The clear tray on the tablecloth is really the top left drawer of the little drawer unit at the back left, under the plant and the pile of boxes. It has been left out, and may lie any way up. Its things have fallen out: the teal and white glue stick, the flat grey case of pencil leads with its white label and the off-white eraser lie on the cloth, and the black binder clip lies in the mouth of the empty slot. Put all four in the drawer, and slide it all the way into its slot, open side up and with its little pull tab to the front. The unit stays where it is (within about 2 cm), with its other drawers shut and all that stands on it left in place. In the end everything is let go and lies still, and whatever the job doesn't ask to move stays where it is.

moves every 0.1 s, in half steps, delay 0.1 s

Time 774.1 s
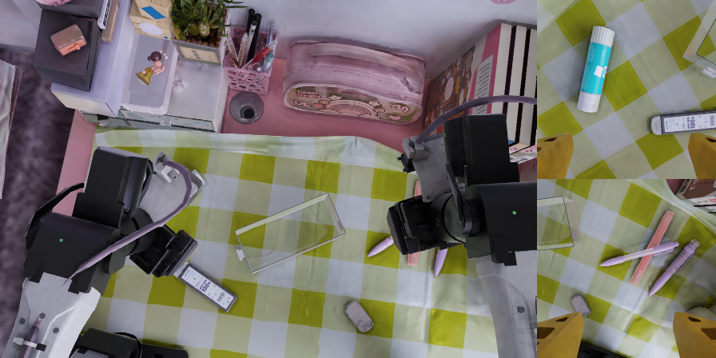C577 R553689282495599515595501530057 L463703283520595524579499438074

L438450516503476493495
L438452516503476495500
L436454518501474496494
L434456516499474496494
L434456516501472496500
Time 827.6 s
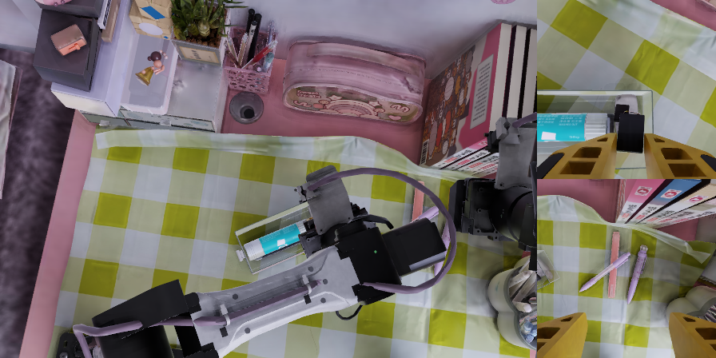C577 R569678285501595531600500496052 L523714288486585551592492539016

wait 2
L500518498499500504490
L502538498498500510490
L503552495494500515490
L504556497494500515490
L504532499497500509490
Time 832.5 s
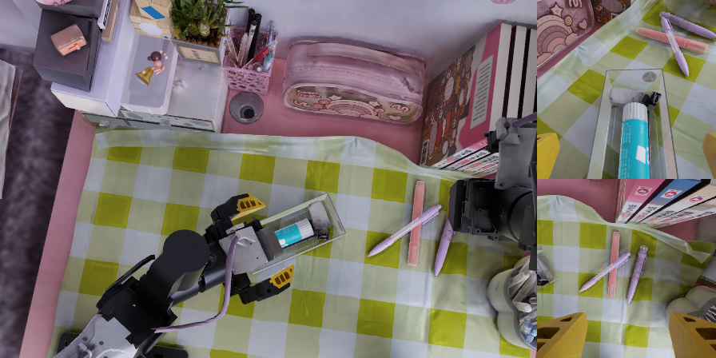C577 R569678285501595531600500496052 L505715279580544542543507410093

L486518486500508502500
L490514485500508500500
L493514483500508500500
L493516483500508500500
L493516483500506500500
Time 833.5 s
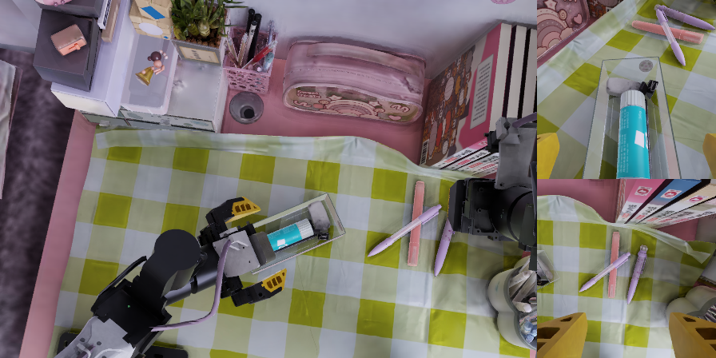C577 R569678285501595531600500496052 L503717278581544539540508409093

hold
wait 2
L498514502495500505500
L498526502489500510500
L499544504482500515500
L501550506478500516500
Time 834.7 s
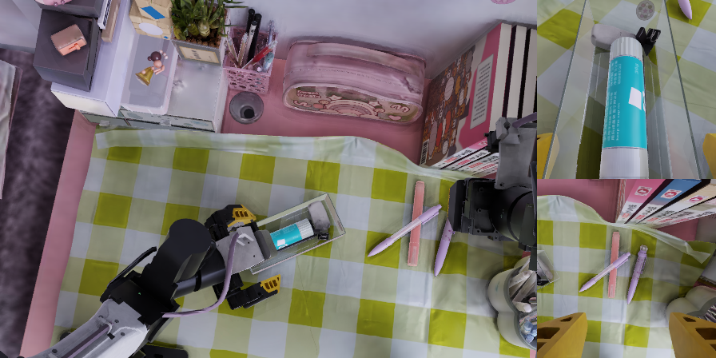C577 R569678285501595531600500496052 L500730277575558531540498408093

L510488515
L512488514
L512488514
L508490511502500500469
L505496505500500500469
L502500502500500500484
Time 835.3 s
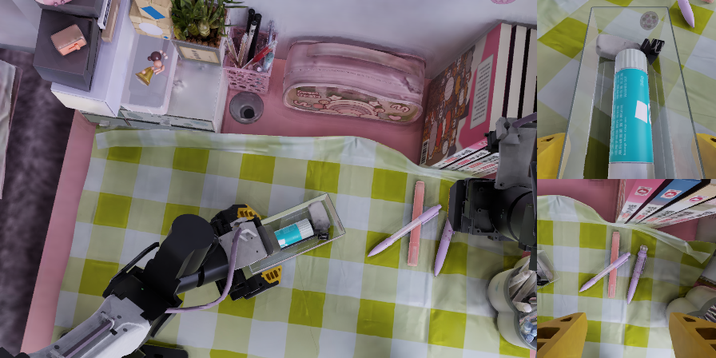C577 R569678285501595531600500496052 L502728278575558532540499408074

L500500500500500500492
L500500500500500500492
L500500500500500500492
L500490500504500497490
L500478500507500495490
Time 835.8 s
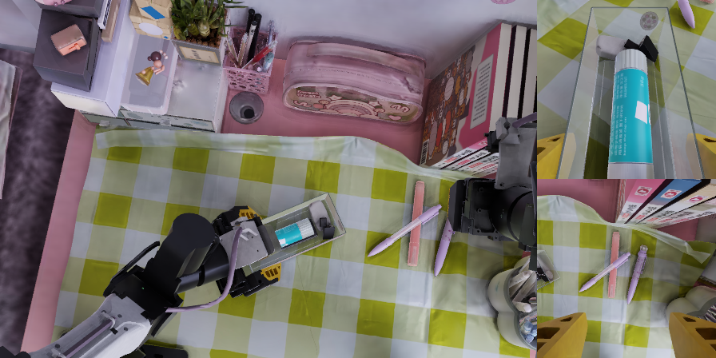C577 R569678285501595531600500496052 L502728278575558532540499408071

L499470496511502492490
L499462496514504488490
L485464494512506486490
L468472491508508487490
L447482496502506488490
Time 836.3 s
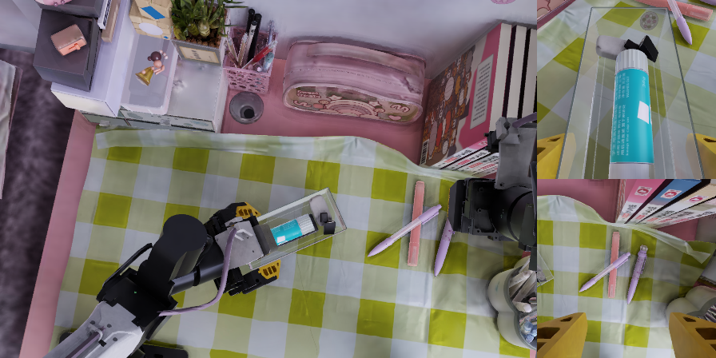C577 R569678285501595531600500496052 L500723280577553535540502408071

L436486502500506488490
L447488500500508488490
L450482502506506487490
L446472506510504484490
L448468514512500486490
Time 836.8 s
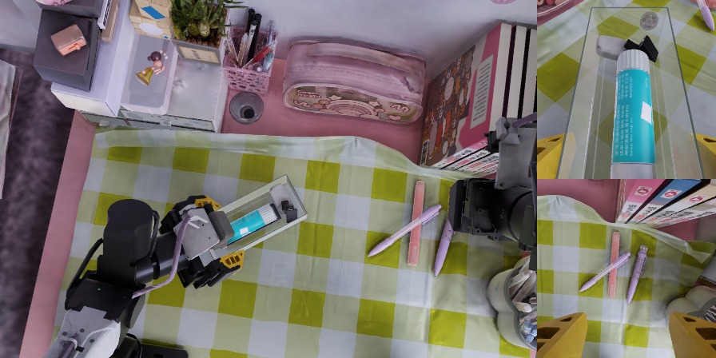C577 R569678285501595531600500496052 L485724283576553538548495412071

L446462515516498487490
L442458517519496489490
L444460515521496491490
L441458513525494492490
L436462508523492492490
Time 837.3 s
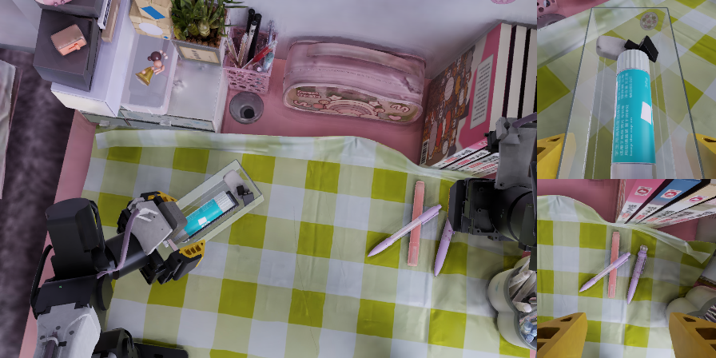C577 R569678285501595531600500496052 L470722286571551548559492420071

L442466505523492494490
L440464507526490496490
L434464508526486498490
L429466511524484500490
L427466511524484500490
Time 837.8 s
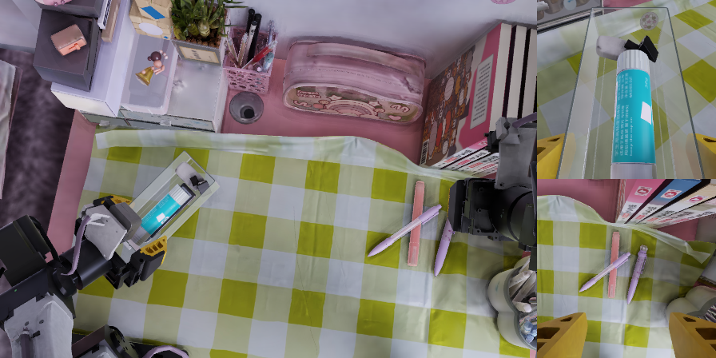C577 R569678285501595531600500496052 L454721286563550560572492431071

L425468512524482500490
L423468510524480500490
L421470510522480501490
L419474511520478501490
L421476510518478501490
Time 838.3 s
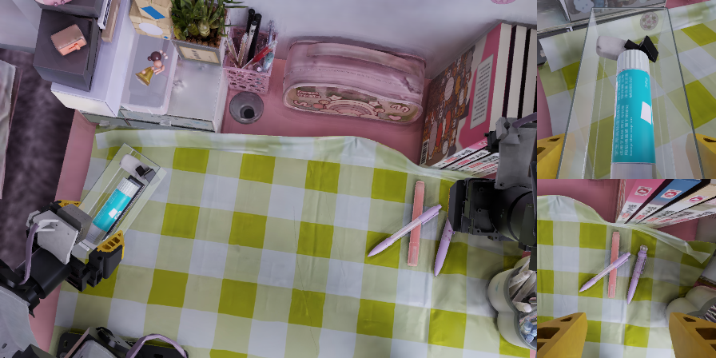C577 R569678285501595531600500496052 L437719287550548572584495445071

L441476509518482499490
L458480519522474499490
L468484525526464498490
L496484527522460482490
L523488521514464461490
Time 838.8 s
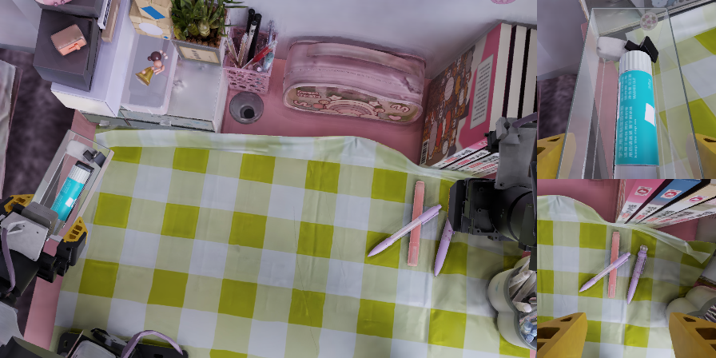C577 R569678285501595531600500496052 L421718292527544586591518462071

L531496519509470454490
L528506510501478455490
L527516502492488459490
L524520498489498469490
L524518500491506479490
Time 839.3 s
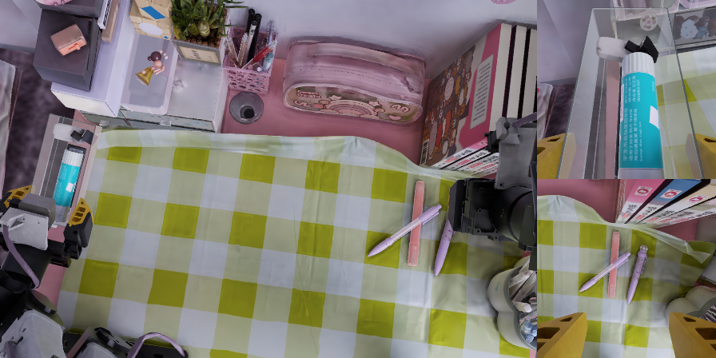C577 R569678285501595531600500496052 L422716296519535592597508477071

L525518502491510483490
L521510507494514489490
L511496508499510496490
L507490507504508501490
L505486505507506503490
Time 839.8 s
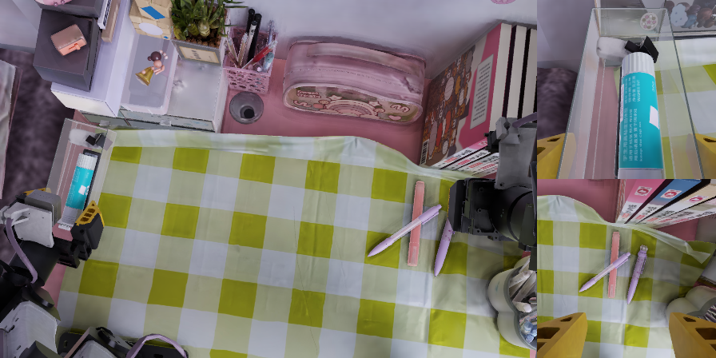C577 R569678285501595531600500496052 L426721296526540588596496474071

L505488503506506501490
L505488503506506501490
L505488505506506501490
L505488503506504499490
L507490503504504499490
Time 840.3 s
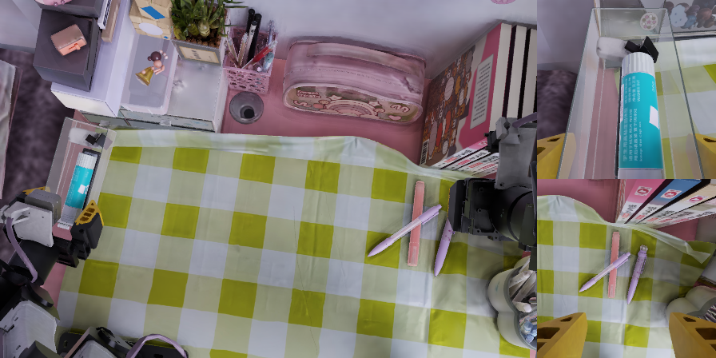C577 R569678285501595531600500496052 L425720296526539588596497473071

L506492501
L504492501
L502494502
L500496502
L500496500
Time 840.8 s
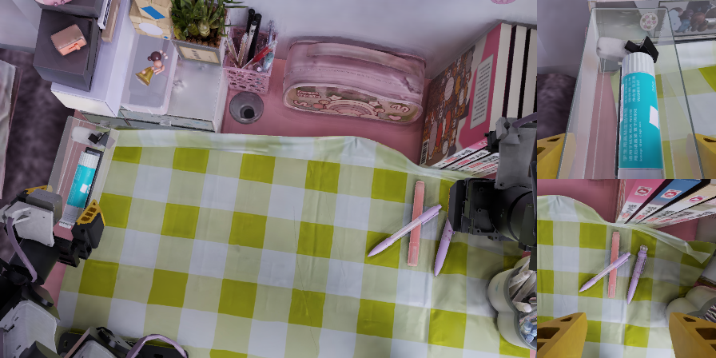C577 R569678285501595531600500496052 L426720297528538588596497471071

hold
hold
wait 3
L499500506500502498490
L498500510497504496490
L497502517497506494490
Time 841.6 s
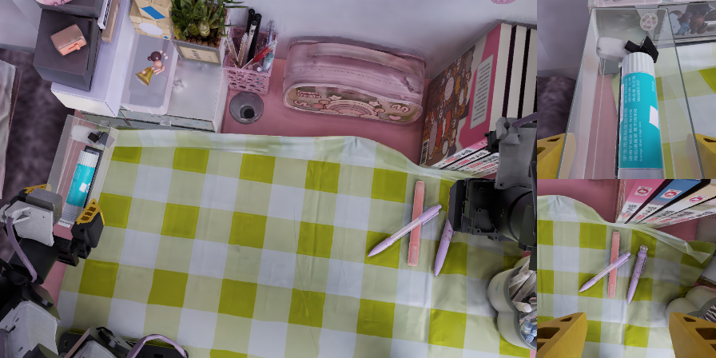C577 R569678285501595531600500496052 L426719297528537588596499471071

L499506516495506495490
L500512514495506493490
L498512514495504493490
L500512510495504493490
L501508506495502497490
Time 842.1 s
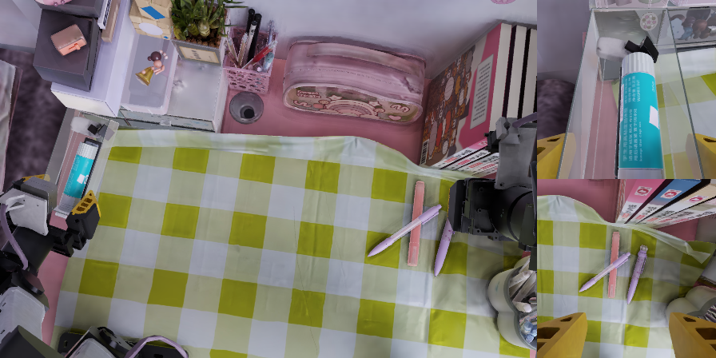C577 R569678285501595531600500496052 L425719300532538587594495467071

L500506502
L502508500
L502508500
L502508500
L502508500
